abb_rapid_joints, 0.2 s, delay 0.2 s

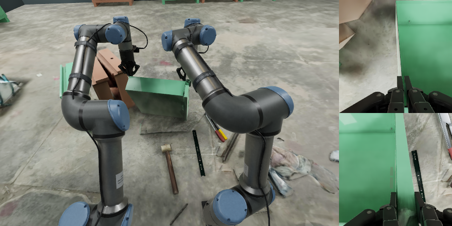R joints -71 -113 -54 -115 96 32, 592 -209 377, -23 4 -97, -25 -97 2, 26. L joints -94 -132 -24 -124 91 10, 685 126 373, -16 2 -99, -26 -97 2, 4. Camera -121 -63 912, 68 -4 -74, -7 -100 -1
T_ROB_R: MoveAbsJ [-71.2,-112.9,-53.6,-115.2,96.3,32.1], vmax, fine, tool0;
T_ROB_R: g_MoveTo 26.1;
T_ROB_L: MoveAbsJ [-93.7,-131.8,-24.0,-123.5,90.7,10.4], vmax, fine, tool0;
T_ROB_L: g_MoveTo 4.1;

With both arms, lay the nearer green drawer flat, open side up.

T_ROB_R: MoveAbsJ [-70.7,-112.2,-54.6,-110.2,93.4,33.1], vmax, fine, tool0;
T_ROB_R: g_MoveTo 0.0;
T_ROB_L: MoveAbsJ [-93.2,-129.3,-29.0,-115.6,89.4,10.8], vmax, fine, tool0;
T_ROB_L: g_MoveTo 0.0;
